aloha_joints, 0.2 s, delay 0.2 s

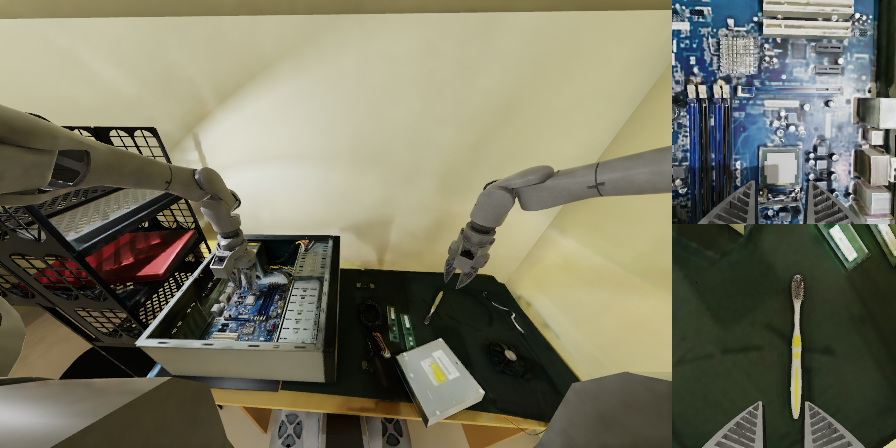R joints 57 -65 -154 -101 -6 17 55, 321 -393 147, 6 -5 -100, 68 73 0, 25. L joints -38 49 138 -81 37 -54 -32, 340 350 102, -1 6 -100, 4 100 6, 33. Base. Camera -116 23 676, 84 -1 -55, -1 -100 0
[-0.657, 0.861, 2.415, -1.418, 0.640, -0.946, -0.554, 0.28, 0.989, -1.143, -2.694, -1.758, -0.110, 0.295, 0.956, 0.21, 0.000, 0.000, 0.000]

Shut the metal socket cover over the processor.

[-0.655, 0.861, 2.415, -1.416, 0.642, -0.948, -0.554, 0.27, 1.020, -1.158, -2.701, -1.773, -0.109, 0.299, 0.978, 0.22, 0.000, 0.000, -0.001]
